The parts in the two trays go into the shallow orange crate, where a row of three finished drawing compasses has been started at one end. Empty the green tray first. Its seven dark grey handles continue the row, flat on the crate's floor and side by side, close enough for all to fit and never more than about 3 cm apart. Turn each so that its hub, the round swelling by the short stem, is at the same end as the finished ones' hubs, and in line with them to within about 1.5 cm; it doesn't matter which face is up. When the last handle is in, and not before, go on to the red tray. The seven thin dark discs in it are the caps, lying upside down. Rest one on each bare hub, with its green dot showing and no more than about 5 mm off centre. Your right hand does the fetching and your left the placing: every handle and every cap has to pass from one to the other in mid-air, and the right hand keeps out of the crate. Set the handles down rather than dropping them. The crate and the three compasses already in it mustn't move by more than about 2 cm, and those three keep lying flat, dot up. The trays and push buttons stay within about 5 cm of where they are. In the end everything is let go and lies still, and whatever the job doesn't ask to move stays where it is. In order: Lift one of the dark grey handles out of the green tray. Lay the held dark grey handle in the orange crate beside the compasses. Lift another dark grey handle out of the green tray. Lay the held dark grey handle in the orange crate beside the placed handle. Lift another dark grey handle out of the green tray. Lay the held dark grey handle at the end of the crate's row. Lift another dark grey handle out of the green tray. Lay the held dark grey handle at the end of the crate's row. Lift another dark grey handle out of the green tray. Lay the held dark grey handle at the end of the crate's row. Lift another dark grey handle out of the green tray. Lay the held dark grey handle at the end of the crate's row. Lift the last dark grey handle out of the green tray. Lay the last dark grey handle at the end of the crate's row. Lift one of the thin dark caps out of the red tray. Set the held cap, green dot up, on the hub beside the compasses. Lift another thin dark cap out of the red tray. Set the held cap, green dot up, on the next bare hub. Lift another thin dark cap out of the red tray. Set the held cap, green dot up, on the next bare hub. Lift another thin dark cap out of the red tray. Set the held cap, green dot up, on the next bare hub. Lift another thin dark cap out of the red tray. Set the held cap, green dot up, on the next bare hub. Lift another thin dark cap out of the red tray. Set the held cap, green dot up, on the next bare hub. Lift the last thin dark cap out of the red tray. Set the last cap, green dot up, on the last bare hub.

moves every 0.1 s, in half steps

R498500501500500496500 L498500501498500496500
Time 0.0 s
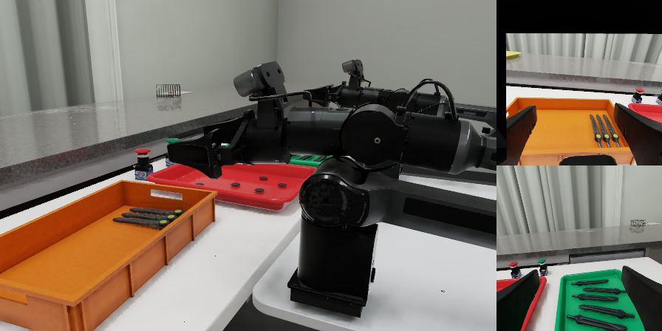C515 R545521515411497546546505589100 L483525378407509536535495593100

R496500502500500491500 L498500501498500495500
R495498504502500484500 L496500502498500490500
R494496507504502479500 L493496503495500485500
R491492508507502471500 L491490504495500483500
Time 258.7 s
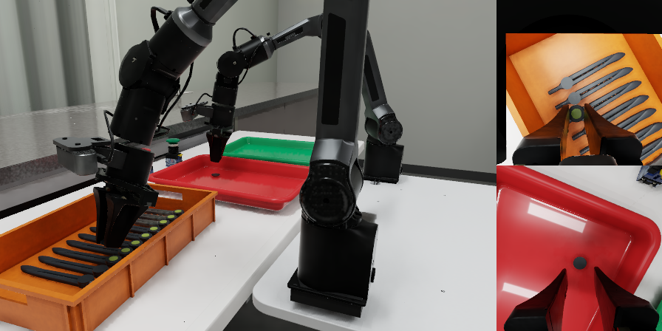C515 R483559483485599500507501600030 L454559370473593476434500575020

R500538500 L486526482
R503542501 L489528481
R504540500 L493526484
R504532500 L497520488
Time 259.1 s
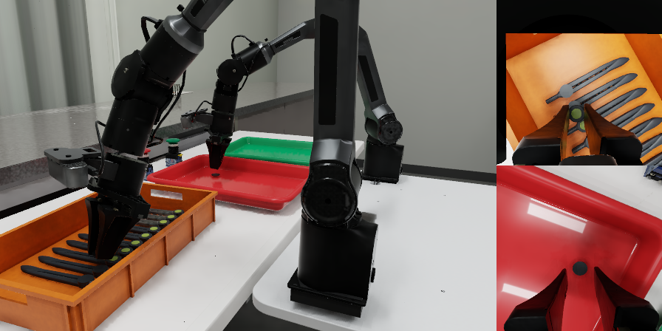C515 R483564483484599500507501600030 L452562368473593476433500575020

R504528500 L500520491
R504528500 L501520493
R504524500 L501520493
R504526500 L501518493
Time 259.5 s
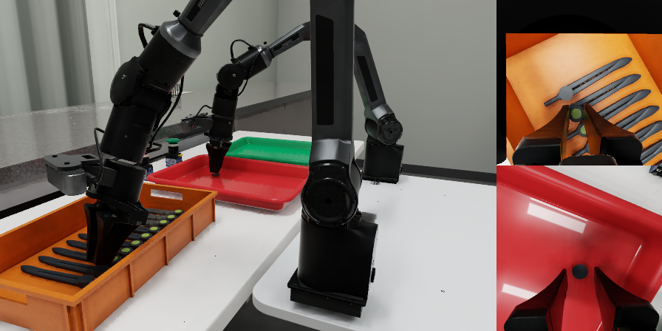C515 R483566483484599500507501600030 L451564368472593476434500575020

R504524500 L504518494
R504524500 L504518494
R506522499 L504516494
R506518499 L504512494
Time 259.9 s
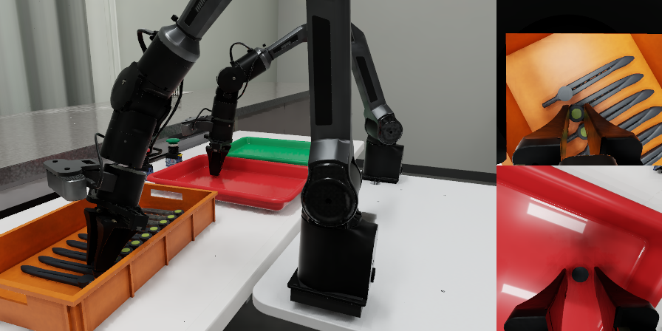C515 R483567483484599500507501600030 L451566368472593476434500575020

R506516499 L504508494
R505514502 L506508493
R507514501 L506508493
R507514501 L504506494
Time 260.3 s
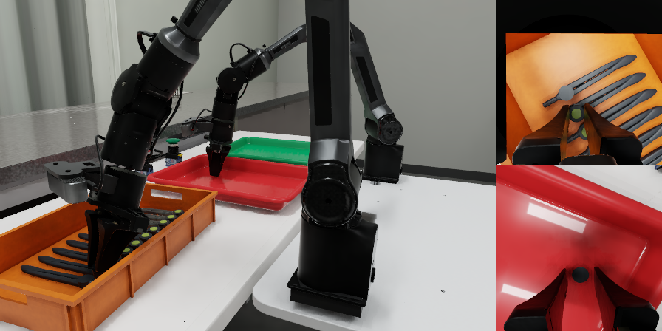C515 R483568483484599500507501600030 L452566368473593476433500575020

R507514501 L503504497
R504510500499500498484 L501502497502498499514
R503508501500500500484 L500500500502500499505
R503506501499500498491
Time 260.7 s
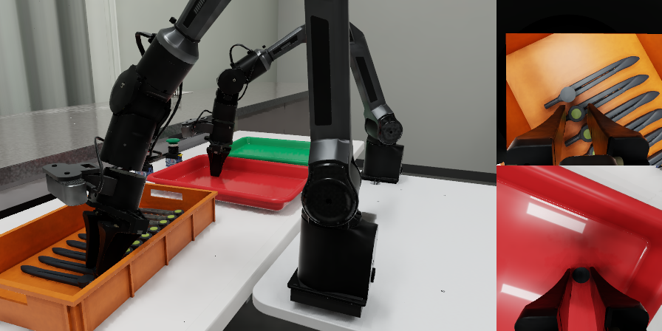C515 R483568483484599500506501600020 L452567367473593476433500574027

R504506500499502498495
R504506500499502498495
R504506500499502498495
R504506500499500498505
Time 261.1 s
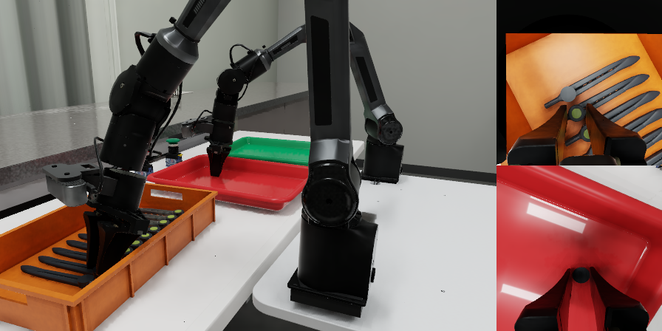C515 R483568483484599500506501600020 L452567367474593476433500574025

R504506500
R503506501
R503504501
R503504501
R504506500
R503504501
R503504501
R503504501
R503504501
R503504501
R503504501
R503504501
R503504501
R503490501 L500482500
R503476501500502500500 L500466500
